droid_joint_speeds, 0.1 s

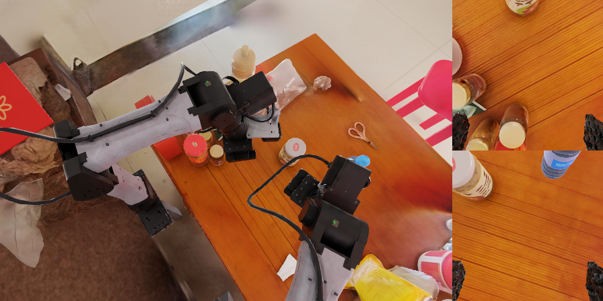R joints 27 102 101 -64 4 10, 384 -45 205, 41 12 -91, 28 -96 0, 90. L joints -10 89 90 -74 6 20, 322 159 209, 27 -15 -95, -52 -85 -1, 84. Camera 152 -1 796, 19 27 -94, 82 -57 0

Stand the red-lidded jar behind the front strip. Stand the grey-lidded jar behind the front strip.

[0.15, 0.33, 0.29, 0.02, 0.00, 0.01, 0.05, 0.23, -0.19, -0.19, -0.16, -0.03, 0.26, 0.10]
